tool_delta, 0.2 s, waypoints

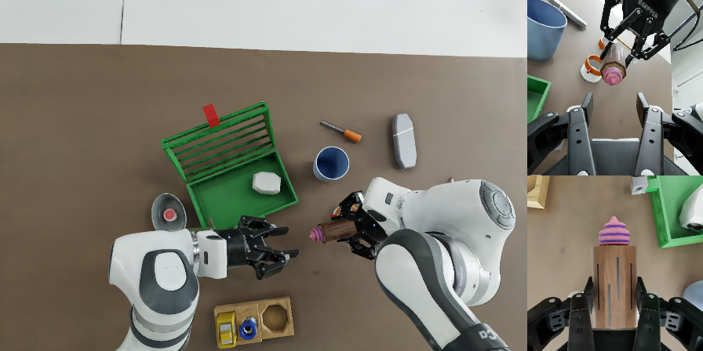R 188 764 1, -40 91 -10, -24 0 97, 45. L 70 733 -28, 90 44 7, 32 -53 -79, 54. Camera 875, 2 99 15, 100 -2 0

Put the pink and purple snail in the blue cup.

R510495491500505501460 L515502516497503497501
